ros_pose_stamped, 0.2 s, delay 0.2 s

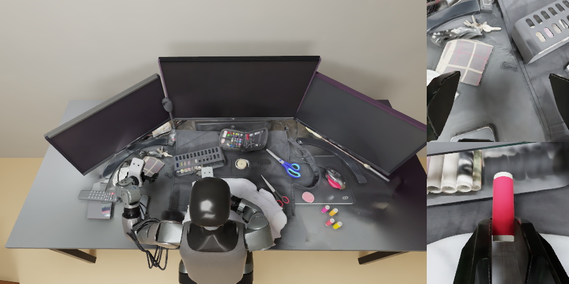R 325 46 61, 80 9 -59, 12 -99 1, 16. L 282 298 172, 73 -25 -63, -30 -95 4, 82. Camera -188 -16 1130, 55 4 -83, 5 -100 -1
right_pose: {position: {x: 0.3249, y: 0.0459, z: 0.0605}, orientation: {x: -0.889, y: -0.055, z: -0.454, w: 0.023}}
right_gripper: {position: 0.0156}
left_pose: {position: {x: 0.2821, y: 0.2979, z: 0.1716}, orientation: {x: 0.894, y: -0.128, z: 0.422, w: 0.082}}
left_gripper: {position: 0.0816}

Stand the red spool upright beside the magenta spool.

right_pose: {position: {x: 0.3243, y: 0.0219, z: 0.0734}, orientation: {x: -0.895, y: -0.097, z: -0.434, w: 0.033}}
right_gripper: {position: 0.0000}
left_pose: {position: {x: 0.2821, y: 0.2982, z: 0.1718}, orientation: {x: 0.894, y: -0.128, z: 0.422, w: 0.081}}
left_gripper: {position: 0.0818}
